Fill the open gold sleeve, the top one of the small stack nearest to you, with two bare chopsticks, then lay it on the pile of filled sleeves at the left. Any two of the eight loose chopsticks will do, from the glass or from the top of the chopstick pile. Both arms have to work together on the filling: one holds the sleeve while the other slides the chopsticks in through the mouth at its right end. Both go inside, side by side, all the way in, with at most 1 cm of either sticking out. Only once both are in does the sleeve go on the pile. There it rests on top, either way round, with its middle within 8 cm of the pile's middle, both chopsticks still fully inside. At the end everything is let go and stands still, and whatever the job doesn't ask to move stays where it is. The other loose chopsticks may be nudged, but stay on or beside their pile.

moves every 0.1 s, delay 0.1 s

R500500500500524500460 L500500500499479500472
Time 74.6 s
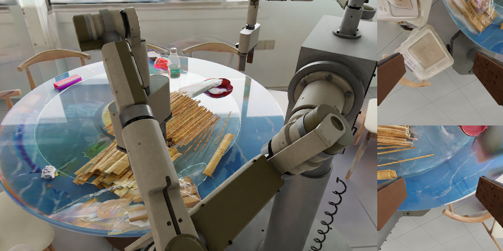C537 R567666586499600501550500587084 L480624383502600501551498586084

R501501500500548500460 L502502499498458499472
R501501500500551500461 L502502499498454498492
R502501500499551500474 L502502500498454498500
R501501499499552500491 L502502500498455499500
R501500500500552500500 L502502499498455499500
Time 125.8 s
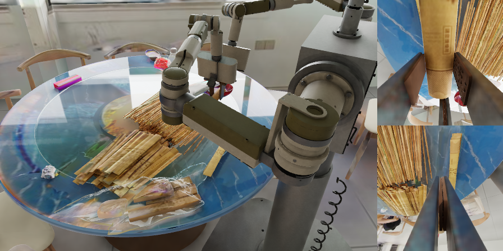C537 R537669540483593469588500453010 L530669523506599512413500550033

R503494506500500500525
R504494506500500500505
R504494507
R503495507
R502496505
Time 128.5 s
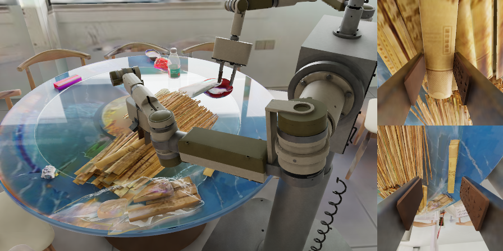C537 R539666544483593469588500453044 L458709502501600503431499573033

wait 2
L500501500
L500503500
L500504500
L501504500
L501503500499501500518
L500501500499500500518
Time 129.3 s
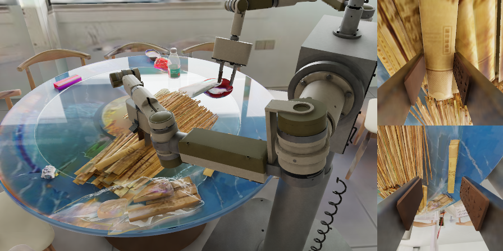C537 R539666544483593469588500453044 L457711502501600502432499573040

L500500501500500500505
hold
hold
hold
L500490500
L500480500
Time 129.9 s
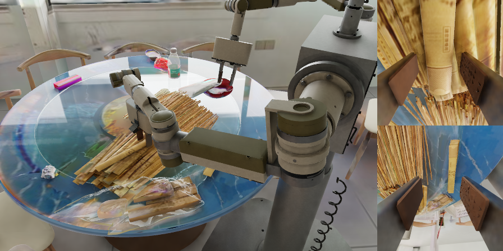C537 R539666544483593469588500453044 L458710502501600502432500573051

L504467498500500500515
L507457495500500500515
L511454491
L515454487
L508474492
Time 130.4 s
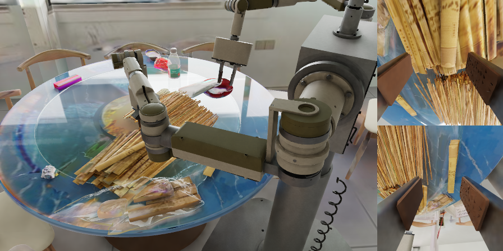C537 R539666544483593469588500453044 L463691499502600501432500573066

L500494498
hold
hold
hold
hold
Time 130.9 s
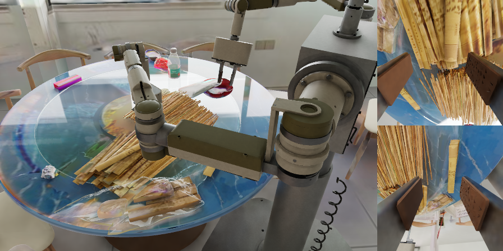C537 R539666544483593469588500453044 L464686498502600502432500574066

hold
hold
hold
hold
hold
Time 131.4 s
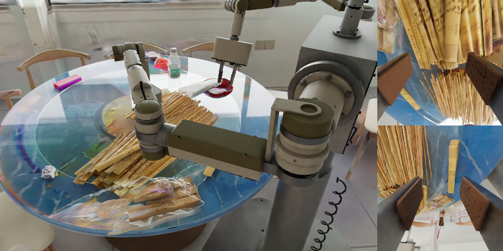C537 R539666544483593469588500453044 L464686498502600502432500574066

hold
hold
hold
hold
hold
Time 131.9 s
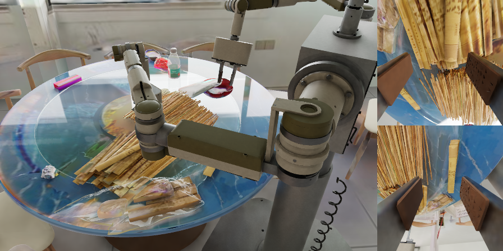C537 R539666544483593469588500453044 L464686498502600502432500574066

done
